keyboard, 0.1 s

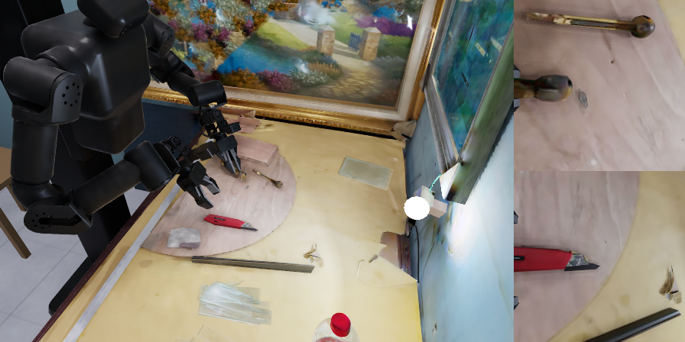R -130 724 755, 58 80 -13, -22 0 -98, 58. L -76 799 997, 39 81 -44, -74 0 -67, 17. Camera 834, 1 63 78, 100 -1 0

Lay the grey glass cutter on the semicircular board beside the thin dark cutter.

L> f2 s1 x17
